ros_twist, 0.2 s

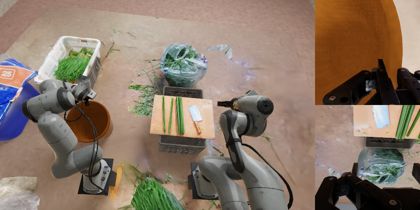R 353 -439 799, 50 2 -87, 0 100 2, 87. L 522 600 405, -8 29 -95, 89 45 6, 13. Camera -131 -29 1638, 48 1 -88, 4 -100 2

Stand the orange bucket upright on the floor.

right_twist: {linear: {x: 0.000, y: 0.000, z: 0.000}, angular: {x: 0.00, y: 0.00, z: 0.00}}
right_gripper: {position: 0.087}
left_twist: {linear: {x: 0.102, y: 0.050, z: -0.082}, angular: {x: -0.11, y: 0.24, z: 0.00}}
left_gripper: {position: 0.000}
